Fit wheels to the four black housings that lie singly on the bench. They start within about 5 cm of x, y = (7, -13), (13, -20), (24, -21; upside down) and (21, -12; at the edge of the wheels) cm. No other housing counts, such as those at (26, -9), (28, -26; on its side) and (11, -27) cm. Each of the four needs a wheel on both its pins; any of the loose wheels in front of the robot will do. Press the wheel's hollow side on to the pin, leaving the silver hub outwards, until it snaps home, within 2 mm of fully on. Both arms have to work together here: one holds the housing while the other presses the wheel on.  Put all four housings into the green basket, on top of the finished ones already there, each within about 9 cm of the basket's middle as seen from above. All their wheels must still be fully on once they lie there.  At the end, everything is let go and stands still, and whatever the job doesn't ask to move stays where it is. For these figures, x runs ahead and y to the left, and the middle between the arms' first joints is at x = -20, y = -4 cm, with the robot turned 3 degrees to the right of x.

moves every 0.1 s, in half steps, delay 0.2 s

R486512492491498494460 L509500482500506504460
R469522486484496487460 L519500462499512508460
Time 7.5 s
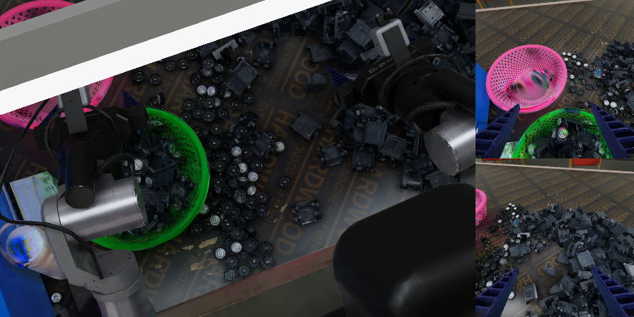C573 R548741369456556570585500553104e598738276 L441742349482557580598501522104e470734241

R448528479478492485460e496484569 L528504447499514508460e470504434
R441532476476492484475e497480577 L533502438498516510460e467502422
R454530481483492483487 L529504445498514510473
R452532479484492485500 L532504448500514506489
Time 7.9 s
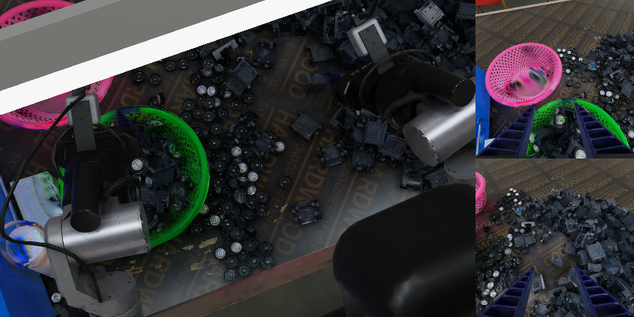C573 R542746365460568561584500555055e596736285 L446742341486557581599506514050e468735233

R449538475480494486500e480480550 L536506443498514506500
R441540474478494485500e479474558 L536506437497514507500e495496427
R468524487489494489500 L525504460500510504500e491494451
R467526485489494489500 L524506462501510503500
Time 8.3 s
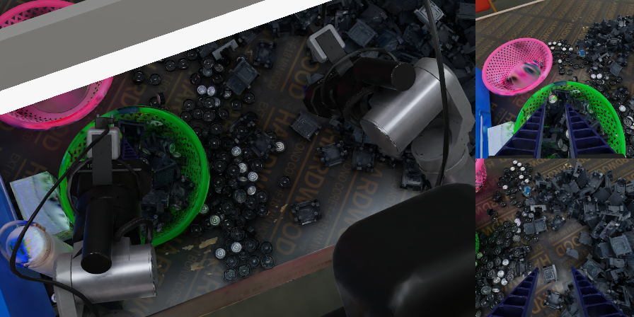C573 R532754361466580549582499558047e592733295 L452743330491557582599511503031e466735220

R459538479482494486500e475476540 L535510450499514504500
R446542474480494486500e468468548 L540512438499516504500
R474526490490496487500 L524506462501510503500
R471530486487494488500 L521510463500508500500
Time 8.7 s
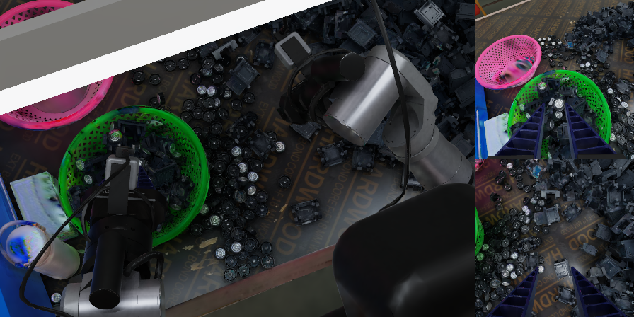C573 R523760357471588538579499561047e587728302 L459744320497557582599514494031e467734208

R461542480482494486500e466470532 L534512453500512500500
R452548474480494486500e459462537 L539518440500516500500
R476528490489496489500 L524510462502510501500
R480530490487496488500 L521516463500508500500
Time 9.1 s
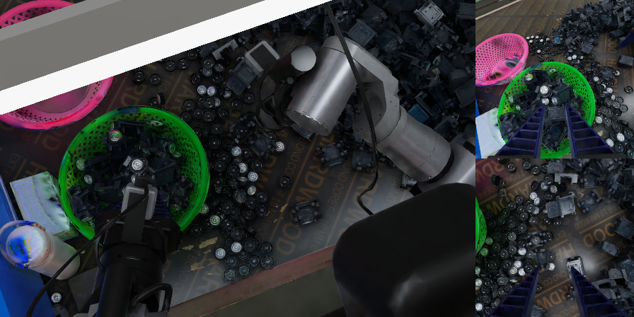C573 R516768353478594527577500564047e580723308 L466746311505557582598514485031e469731196

R475542488482494486500 L537520457503512497500
R468548483481494484500e450452527 L544530444502514494500
R484530491489498489500e477460530 L525520465499508497500
R499522502493498491500 L523524468500508496500
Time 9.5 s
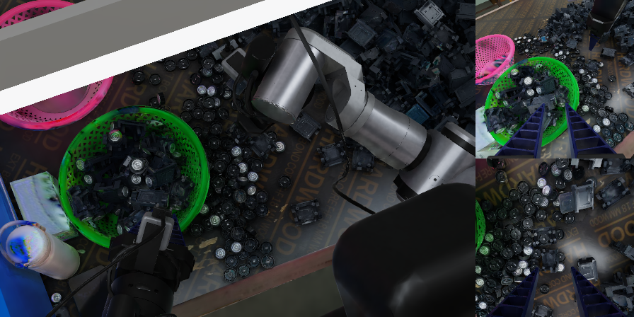C573 R509777349486598512575502567047e572717312 L474750301514554583596513475031e473724182

R500528500489496489500 L537530461504514495500
R493530495487496488500 L539546447500512494500
R496518499492498493500e477468514 L522528466500506494500
R500506500e500478517 L522534472500508494500
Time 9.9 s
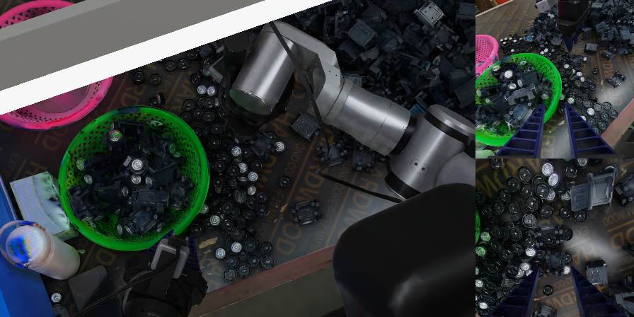C573 R508781349492599506573502568047e567711315 L479755295521552583594512469031e474717174

R508500507 L530546469505512493500
L534560458502512490500
L520540471500506494500
L514542480501506496500e421462514
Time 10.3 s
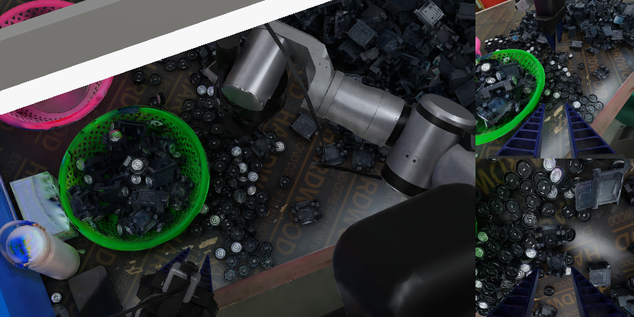C573 R508783349494600504573502568047e564707317 L485762289530548582592508462031e470710169

Re507488514 L524550484503508493500e340436561
Re509484516 L512548481500508496500
R503498508 L513550477501512496500
L512534486504508495500
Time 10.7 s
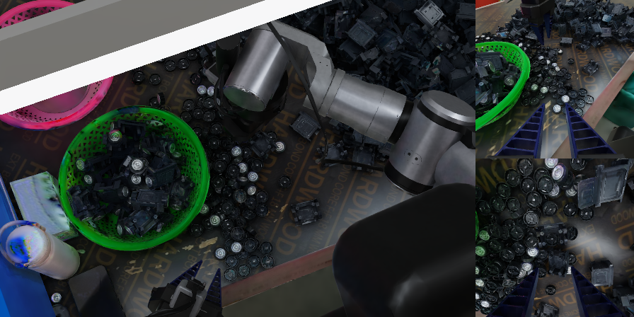C573 R508783348494600503573502568047e565706318 L489770285535545582591505458031e451701175

L510540485504512495500e459502563
L508546490504512495500
L505546493506510496500
Re504488510 L504538495504506495500
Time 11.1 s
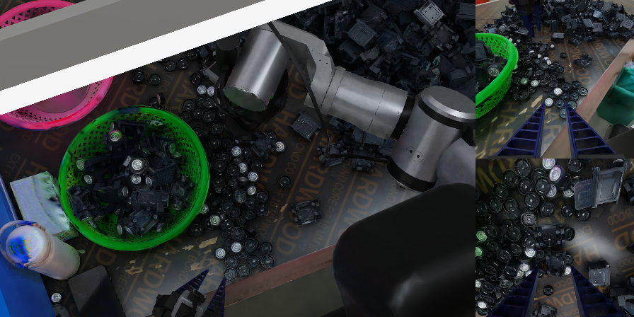C573 R508783349494600504573502568047e565705319 L491778283542541581588502453031e436697191

Re504486510 L503528497501504496500
R502500505 L503520499503504499500
L502518501503504499500
L500516500503504497500
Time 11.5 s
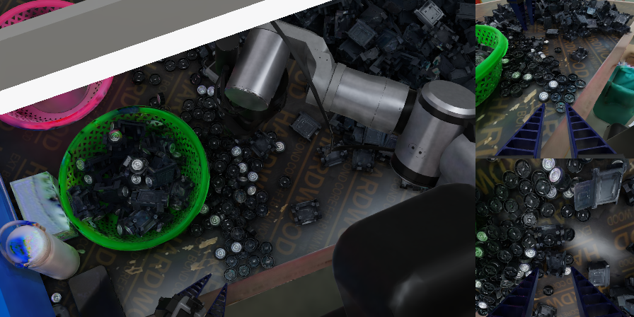C573 R508783349494600504573502568047e566703321 L492785282547538580586501449031e435701197

L499514502
L500514500501504498500
L502510501
Re503490508 L499512502503502499500
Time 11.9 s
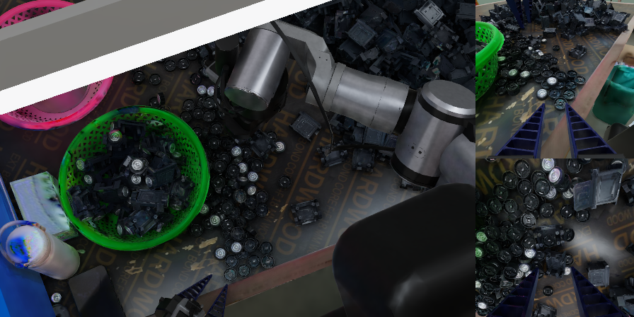C573 R508783349494600504573501568047e566703321 L492788281550536579585500447031e435704200

Re505488509 L500508500
R504498506 L500504500
hold
hold
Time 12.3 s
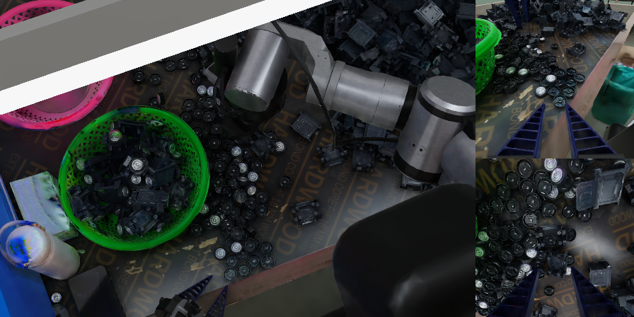C573 R508783349494600504573502569047e566702321 L492790281551535579584500446031e435705202

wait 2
R504508500 L509506499
R505516498 L519510497501502498500
R508530497499502497500 L513518499
R508540497 L506522502
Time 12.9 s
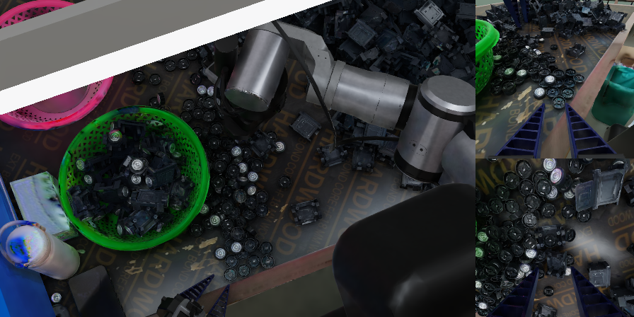C573 R508783349494600504573502568047e566702321 L494790282551534579584500445031e436706202

R506544496498502495500 L503520510
R507542499 L506520511
R502530501 L509514514
R504524501499500497500 L510508517
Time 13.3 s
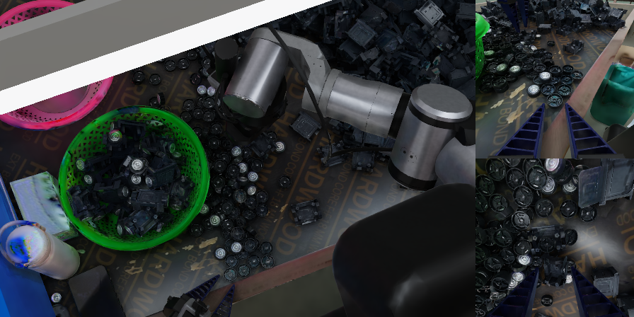C573 R509792348496600503574501567047e563703319 L496795283552534578583500445031e438710204

R501514498 L507504514
R501504498 L504502512
R500500500500500500465 L500502504
R498500499500500500465 L499500504
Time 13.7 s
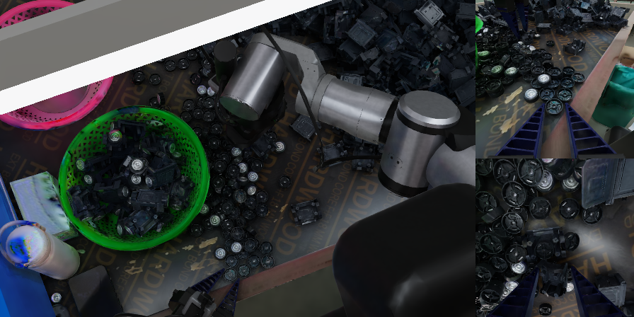C573 R510795349497600503574500567047e560703317 L498796285552534578583499445031e439712205

R500500500500500500477
R499500497500500500477
R499500497500500500477
L497500501499500502477
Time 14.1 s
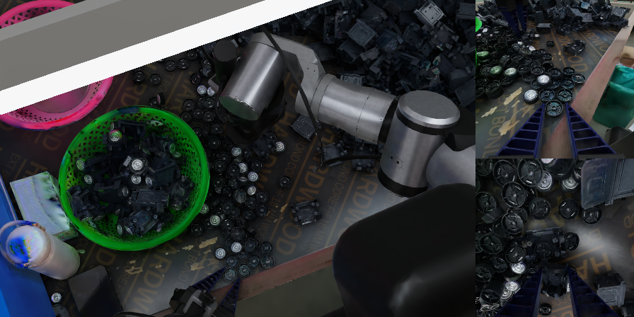C573 R509795349497600503574500567036e560703317 L498796285552534578583499445031e439713205

L497500501499500502477
L500500500500500500485
L501500498500500500485
L499500497500500500485
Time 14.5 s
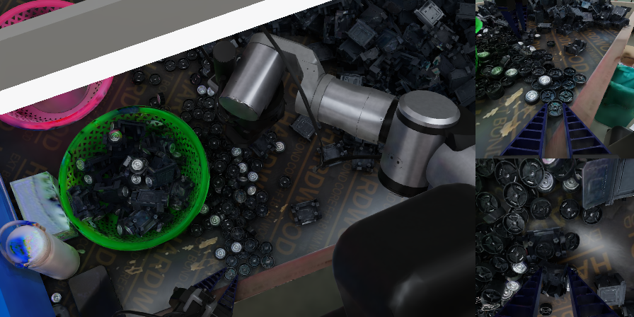C573 R509794349497600503574500567036e560703317 L498796286552534578583500445024e439713205

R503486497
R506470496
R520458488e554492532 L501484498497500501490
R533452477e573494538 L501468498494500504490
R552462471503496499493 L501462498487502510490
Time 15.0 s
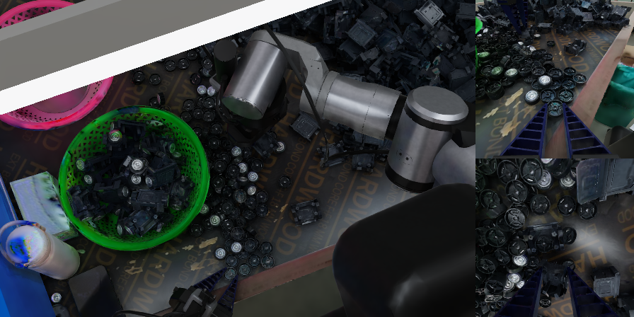C573 R511790348497600503575500567028e565703319 L497796286552535578583500445024e439712205

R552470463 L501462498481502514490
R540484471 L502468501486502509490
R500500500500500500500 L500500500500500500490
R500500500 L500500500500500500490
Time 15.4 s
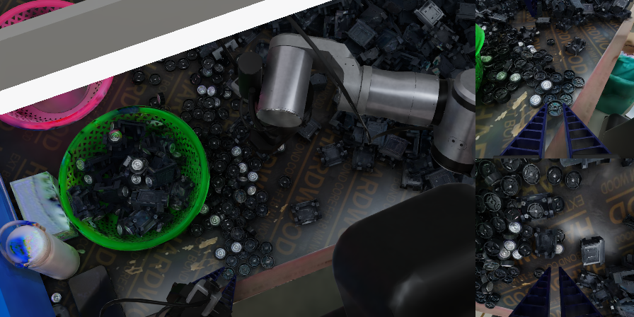C573 R521783342498600504574499567013e579704325 L497789286549547573582501443024e436705199

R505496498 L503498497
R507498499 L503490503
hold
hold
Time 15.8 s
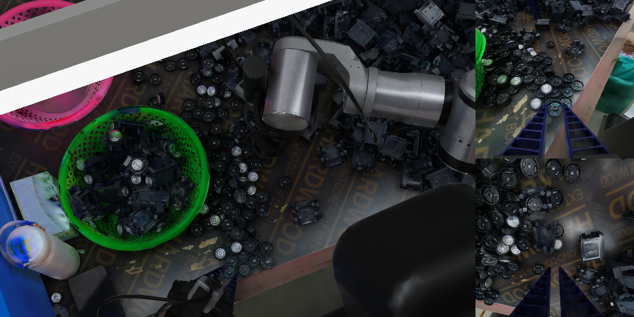C573 R521783341498600503574499567013e581704325 L497788286550547573582501443024e436705198

hold
R488500508500502500533
R478500513498504499533
R467500519500504500521
R468500520499504502505
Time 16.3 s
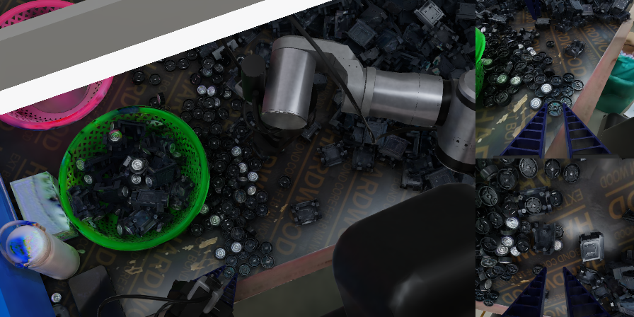C573 R521783342499600503575499566033e579704325 L497788286549547573582501443024e436705198

R472500517499504502500
R475498514
R476498512500504500500
R484498509
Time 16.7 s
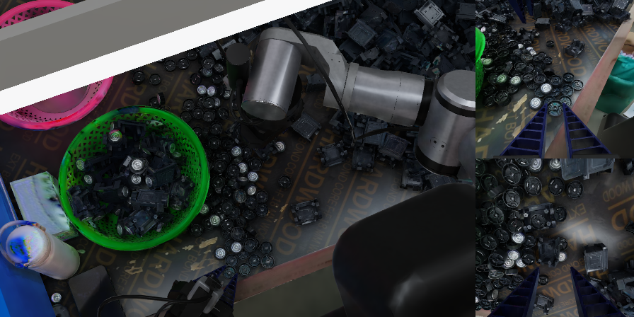C573 R516784345499600503576499564045e572702324 L497788286549547573582501443023e436705198

R487498506
R487500506499502502500
R484500507
R484502507499504502500
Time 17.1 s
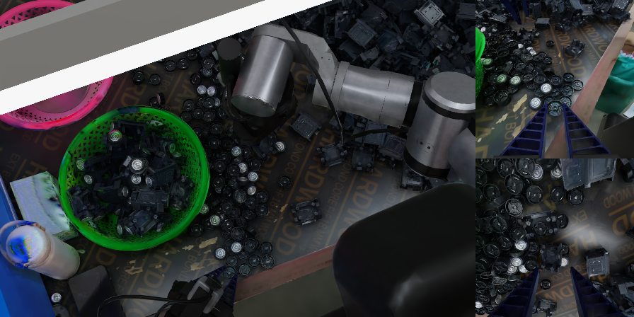C573 R513785347500600503578499563045e568701323 L497788286549547573582501443023e436705198

R484502507
R490498504
R493496501
R494496500
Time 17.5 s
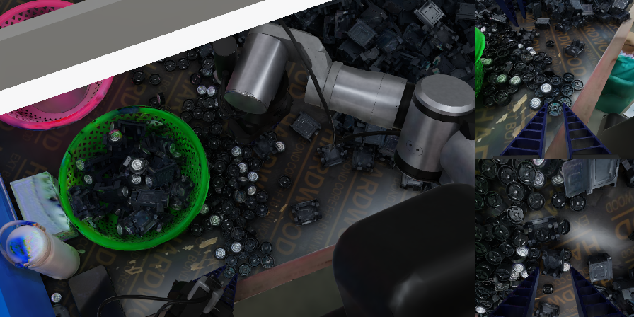C573 R512786348500600502579499562045e565701322 L497788286549547573582501443023e436705198

R494496500
R494496500
R496498500
hold
hold
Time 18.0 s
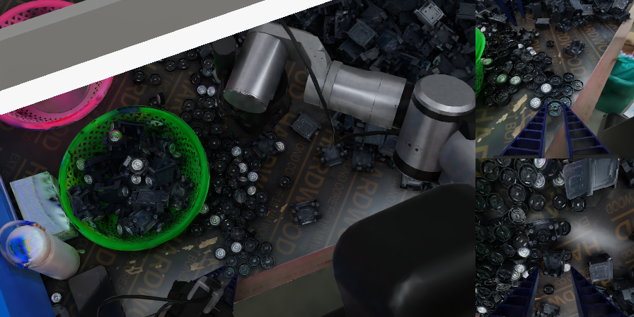C573 R511786348499600502579499562045e565700321 L497788286549547573582501443023e437705197

hold
R498508499 L499496497493500506490
R498518499 L498492495486500509490
R501530498 L501484498486500509490
R504536500 L497486501490500509490
R507534499 L495490502493498506490
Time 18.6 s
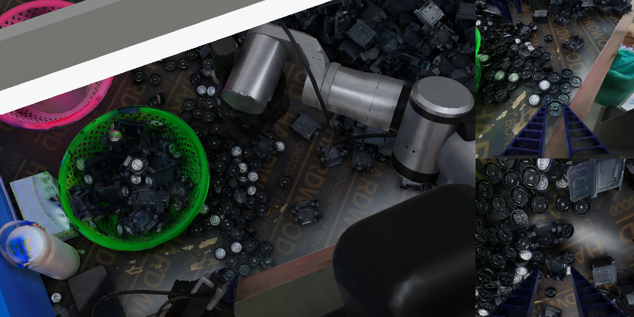C573 R510787348498600502579500562045e564701321 L497788285548555569582501442023e440706192

R509526499 L497494501496498505490
R509522499 L498494499489500511490
R506520500 L496496499482502512490
R506518500 L496490505485502511490
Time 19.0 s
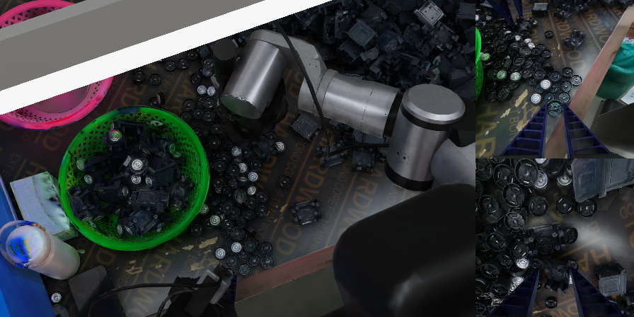C573 R510793348498600502579501561045e561702319 L497787284544562565582502442023e447709185

R506512500 L498494506492502510490
R506506500 L498494506488502514490
R506504500 L494498500477504521490
R506504502501498498467e497492503 L495490507474504522490
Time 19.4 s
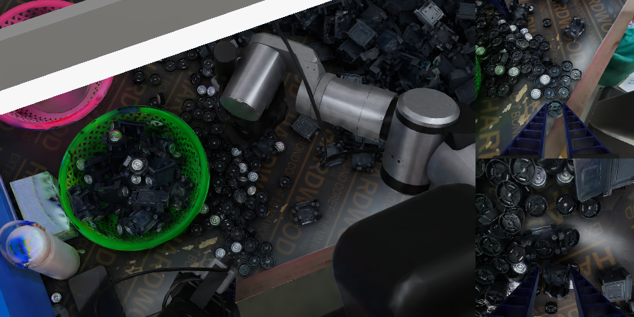C573 R510795348498600502579501561045e560703318 L496787283539573556581502441023e451714186

R507504503499498497467e497490503 L496492505474504522490
R506504502501498498472 L499492504474506522490
R506504502501500498472 L497494503473506524490
R506504500501500498472 L497494507486504514490
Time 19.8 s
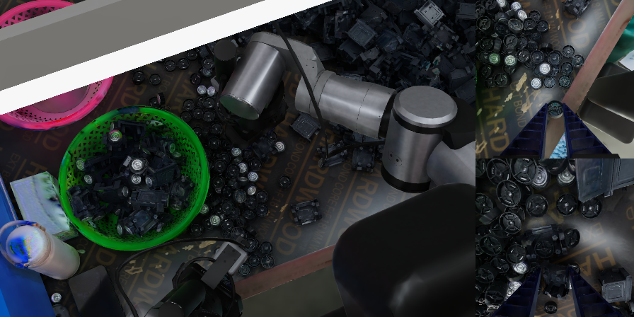C573 R510795348498600501579501562041e559701318 L494787282527589538579502439023e452721197

R506504500 L501496507
R506504500
R506504500
R506504500
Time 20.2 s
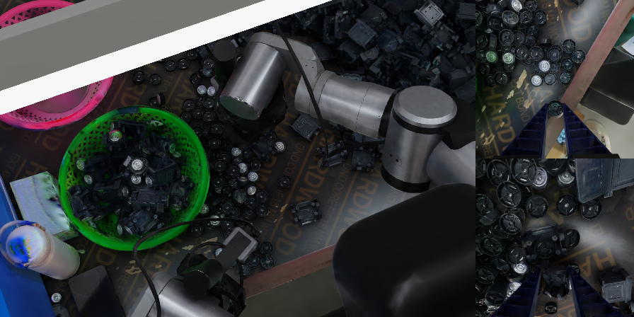C573 R509795348498600501579501562041e559701318 L494786283520593529578503437023e452725207

R506504500
R506504500
R506504500
R506504500
R506504500
R506504500
R506504500
R506504500
R504502500500500500514
R502498501500500500506
R507500499501498498500
R510500497501496498500
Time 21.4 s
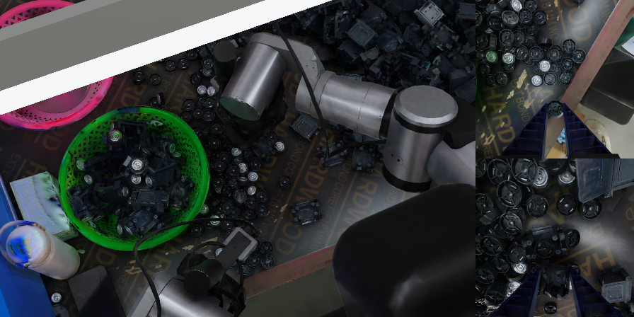C573 R510795348498600501578501562048e560702318 L494786283520593529578503437023e452725207

R508502497
R503504499
R503506499
R503506499
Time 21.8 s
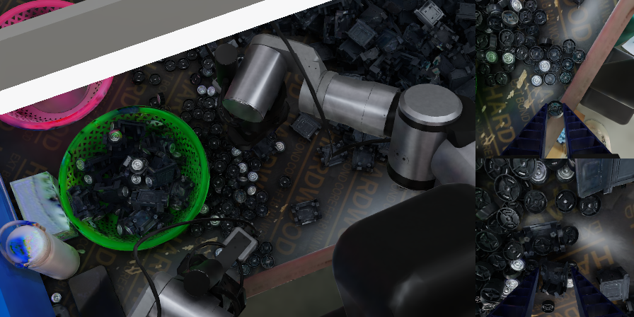C573 R511795347498600502577500563047e561702319 L494786283520593529578503437023e452725207

R503506499
R503506499501500498466
R503506499501500498466
R501506496498498499477
R501506496498498499477
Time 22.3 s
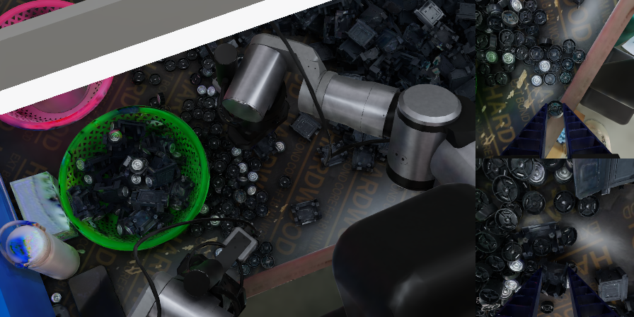C573 R511795348499600502577499563036e561702319 L494786283520593529578503437023e452725207

R501506496500500500477
R501506496
R501506496
R501506496
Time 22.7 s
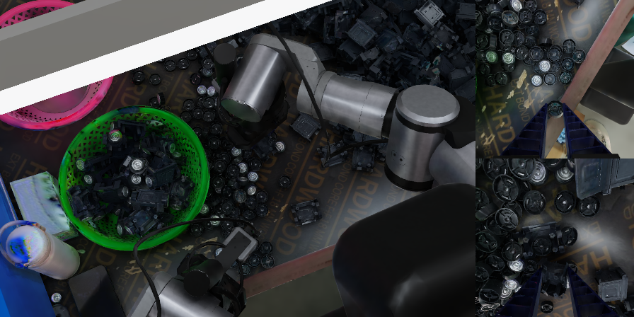C573 R511795348499600502577499564036e561702319 L494786283520593529578503437023e452725207

R501506496
R501506496
R501506496
R501506496
R501506496
R501506496
R501506496
R501506496
R501506496
R501506496
R501506496
R501506496
R501500498
R501494498
R503484497 L496500499489502511490
R505476498 L493500497477502521490
R520462488 L498496506474504522490
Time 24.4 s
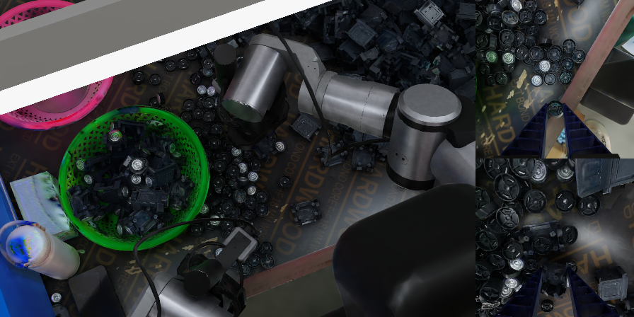C573 R511794347499600502577499564036e562702319 L493786282518594527578503437023e452726210

R532452478 L495496502471506523490e503500611
R542458470 L496502499472504521490e496488608
R545466462 L495508502477504521490
R533478470 L498508499483504515490
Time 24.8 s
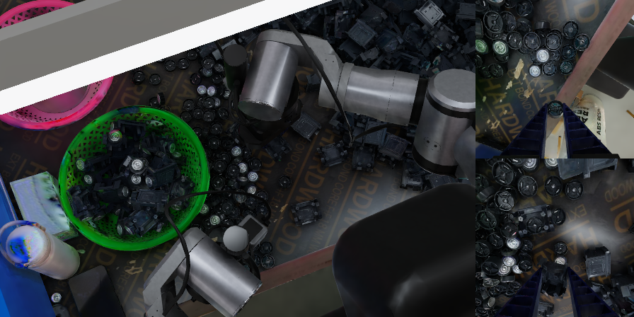C573 R517787345500600502577498563036e572701324 L492786281503600507576502435023e453728229

R535484473 L495514502483504515490e494466579
R548486467 L494522498475504518490e507464589
R541490473 L494518504483504517490
R537496472 L499522502483504515490
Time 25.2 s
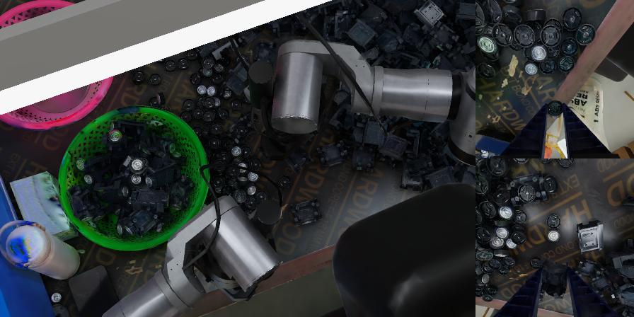C573 R527783338500600502577499564036e585702327 L492788281491599492575501433023e452722246

R547500469 L498530495479502515490e535488553
R540502475 L498524499485502511490e523482546
R538510474 L497518503493502508490
R549518470 L502516501493502506490
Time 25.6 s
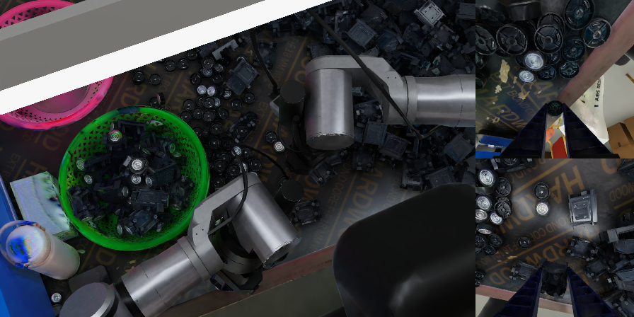C573 R537783332500600502577499564036e597703327 L491793280480596479573500432023e457719258

R542518471 L504512500
R531526476 L502504501e496474526
R527534481 Le488466530
R529532481 L496500505
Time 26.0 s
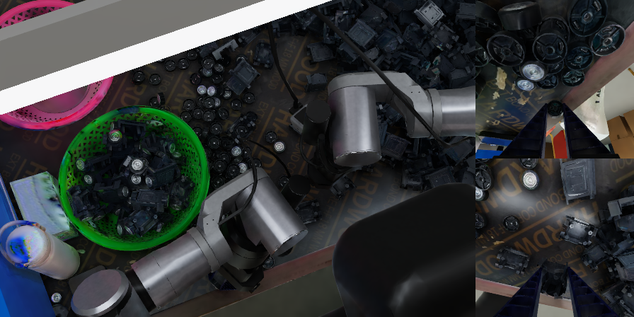C573 R545787327499600502577499564036e605705325 L491796280477594475573500431023e460718261

R515528489 L502502501500500500514
R508528497 L503500499500500500506
R505522498 Le495472524
R501510498 L504500500507500492500e473462513
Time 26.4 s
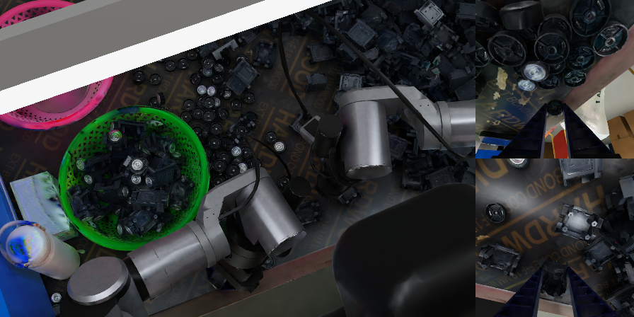C573 R549793324499600502577499564036e609707322 L490796281476594475573500431028e458714265

L498500506517502485500
R498500499500500500519 L501500498522502478500
R498500499500500500519 L505500493526500474500
R501494496500500500515 L507500494524500473500
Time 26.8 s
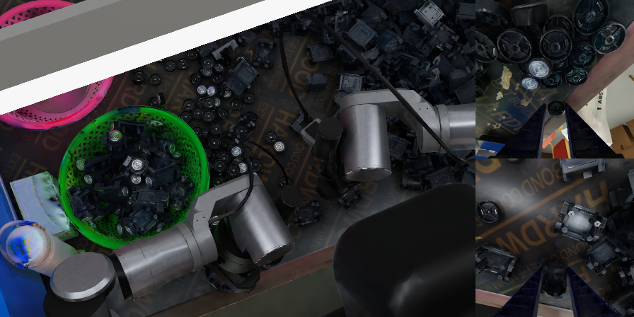C573 R549795324499600502577499564037e609708322 L490796281483597483573501431029e452709264

R505488493498502499500 L507500492520502476500
R507488494 L507500494516502481500
R502492501 L507500492506500490500
R500494500 L508498497505500493500
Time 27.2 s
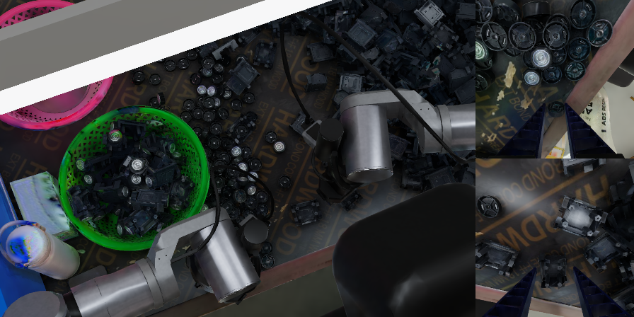C573 R550794323500600501577499564053e609707322 L490796281499600500573501431029e440706252

R503494497500504500500 L506498500508500490500
R504494495 L503500497508500490500
R504492495 L503500497508500490500
R500494500 L505500498505500493500
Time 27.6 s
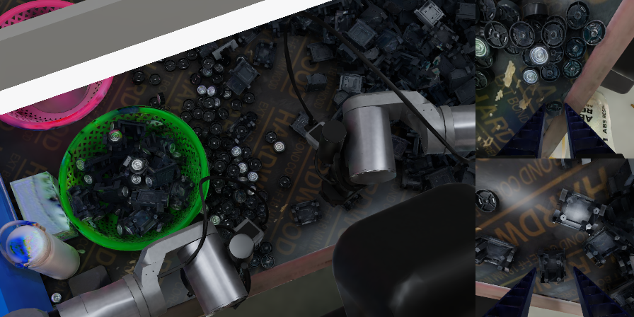C573 R551794322501600500578499563053e610707322 L490796281505600505573500431029e437705247

R499496504 L503500497
R496496505 L507500499
R496496505 L507500499
R496496505 L505500498
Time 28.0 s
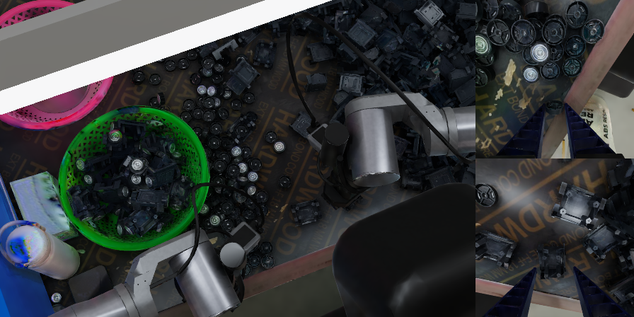C573 R552793321501600500578499562053e611707322 L490796281508599508573500431029e435704244

R496496505 L505500498
R499498504 L505500498
R499498504 L504500500
L504500500
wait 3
R498504499 L497500497
R496508499 L494500493
R494518498 L493500495500500500479
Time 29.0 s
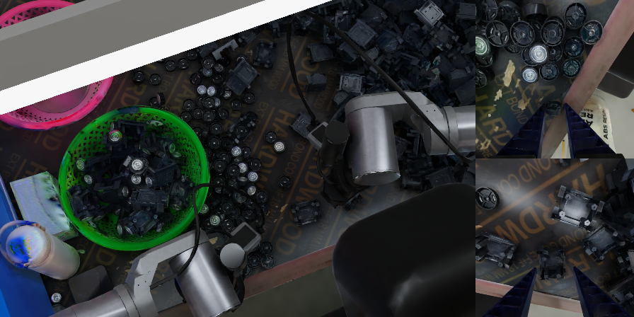C573 R552793321500600501578499562053e611707322 L490796281508599508573500431029e435704244

R495526496501498503500 L499500497500500500479
R500526494 L500500500500500500485
R504520491 L500500500500500500485
R503512493 L500494500501496498485
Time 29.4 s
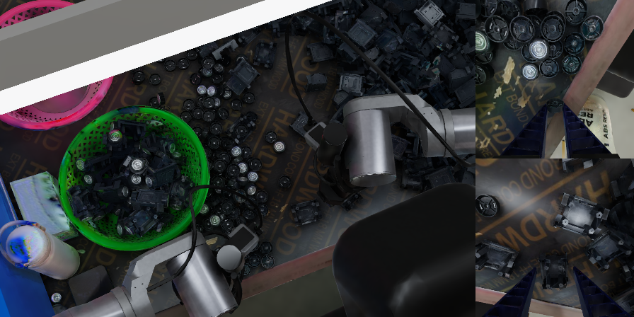C573 R550796322499600502578500562053e610708321 L490796280508599508573500431023e434704243

R505506493 L500488500501492496490
R504504495498498499462 L502482501500488494490
R504504495498498499462 L504476501499488491490
R504504495501500498475 L507472505499486491490
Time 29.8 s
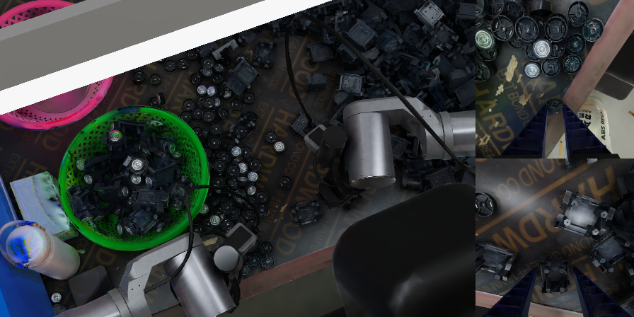C573 R550797322498600502578500562047e610709320 L490795280510599509575499434023e434703242

R504504495501500498476 L509472506501486492490
R504482495498498499476 L510472508501486492490
R503460493498498499476 L510474508499486493490
R495448502495506507490 L513474512501486492490
